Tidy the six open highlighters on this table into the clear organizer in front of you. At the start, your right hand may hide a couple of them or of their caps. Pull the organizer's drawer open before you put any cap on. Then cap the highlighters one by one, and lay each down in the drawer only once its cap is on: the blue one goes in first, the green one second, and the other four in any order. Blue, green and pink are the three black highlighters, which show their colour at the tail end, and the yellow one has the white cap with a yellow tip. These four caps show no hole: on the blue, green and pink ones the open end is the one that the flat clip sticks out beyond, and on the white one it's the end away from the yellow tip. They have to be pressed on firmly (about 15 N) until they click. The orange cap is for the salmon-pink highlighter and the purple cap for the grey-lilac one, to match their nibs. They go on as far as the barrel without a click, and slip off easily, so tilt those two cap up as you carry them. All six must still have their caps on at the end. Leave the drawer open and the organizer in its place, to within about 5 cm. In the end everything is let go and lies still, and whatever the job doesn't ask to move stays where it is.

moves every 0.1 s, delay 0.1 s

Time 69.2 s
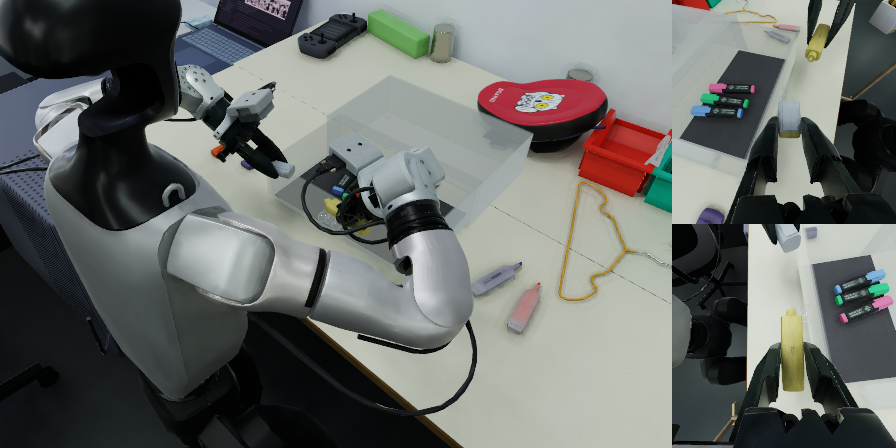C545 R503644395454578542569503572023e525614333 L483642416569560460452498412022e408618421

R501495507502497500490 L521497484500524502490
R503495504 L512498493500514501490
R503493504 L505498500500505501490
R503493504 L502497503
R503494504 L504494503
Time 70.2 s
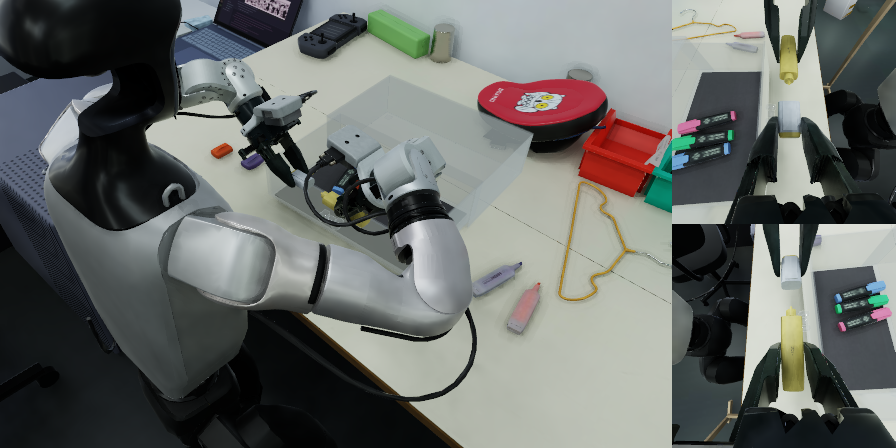C545 R504643397452577542567502574023e525613336 L489641411558561446434496425022e419618425

hold
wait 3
R499500501 L501501499
R498499502 L502502497
R496499504 L504501495
R495500505 L505501494
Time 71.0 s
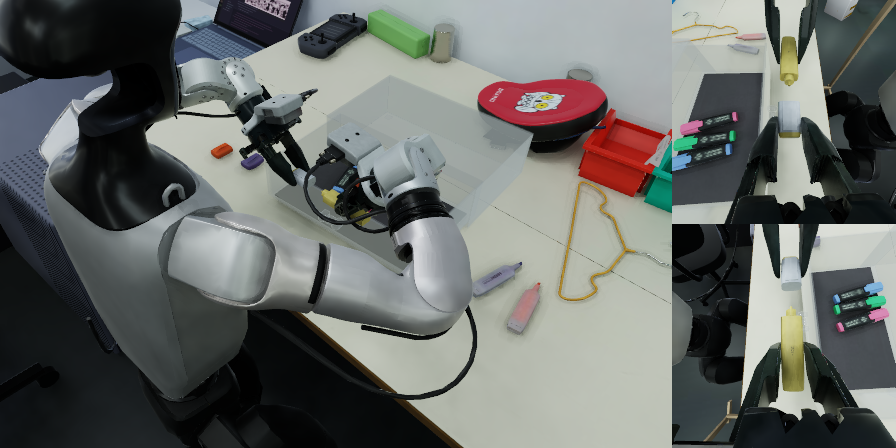C545 R503642398452577542567501574023e525613337 L489641411558561446434496425022e420618425

R494502505 L505501494
R493502505 L505502494
R493502505 L505502494
R492501505 L506501493
R495501503 L504501496
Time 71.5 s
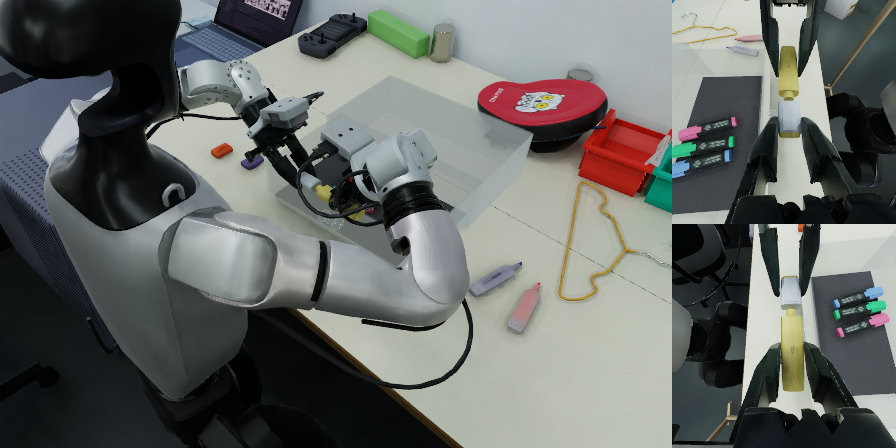C545 R501642400453578542568502573023e525613339 L491641409558562447434496425022e421619425

R496501502 L502501497
R495500502 L502500497
R495500502 L502500497
R495500502 L502500497
R495500502 L502500497
R495500502 L502500497
R495500502 L502500496
R491500506503498502490 L506499493498501496490
R487499510505498504490 L511499489496501494490
R484499513507499506490 L514499486494501492490
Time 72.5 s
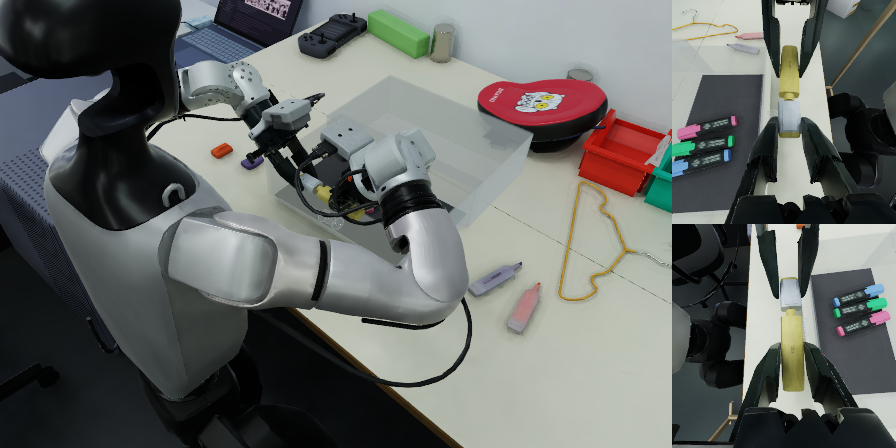C545 R501643400453578542569502572023e525614340 L492642409558561447435496424022e422619425

R482497514508498508490 L516496485493501491490
R483495512507497506490 L512495487495502492490
R483493510507495505490 L510492486497503492490
R485492504504493502490 L504491488499505495490
R488492501502493500490 L500491491501505498490
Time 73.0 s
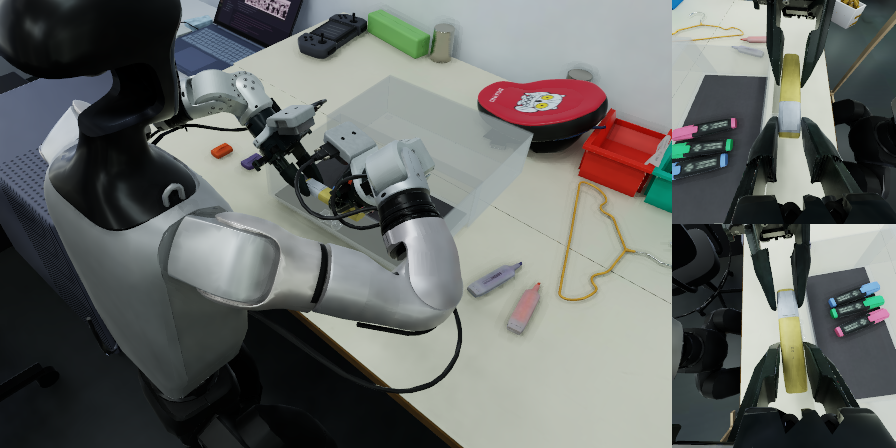C545 R502644402454576546573503568024e524616340 L494644409562559448438495421023e422621424

R489493499501493500490 L499492492501505499490
R491496497500493500490 L496495493500505500490
R493498495499495500490 L495497495500504500490
R496498495499495499490 L495498497501503501490
R499499494499497499490 L494499500501502502490
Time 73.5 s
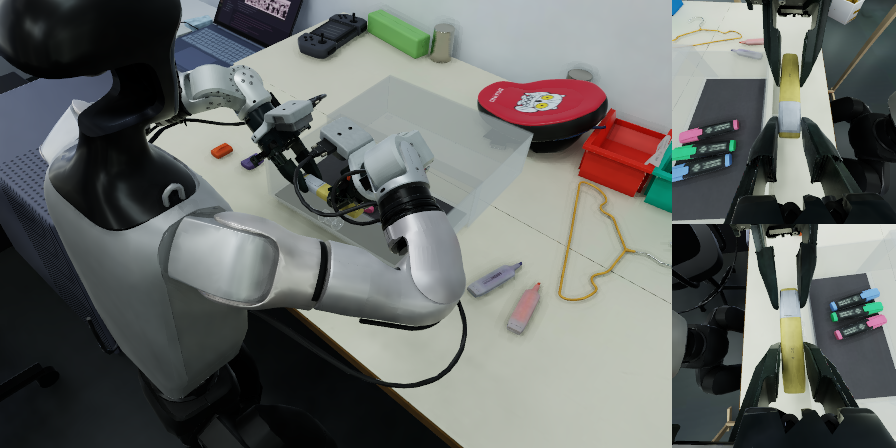C545 R501642401453576544569501572023e524615340 L493641409561559447435498424022e422620425

R502501494498498499490 L493500502501501503490
R502502495 L494502503
R502503495 L495503503
R503504496497501500490 L496503503
R503504496 L496503503
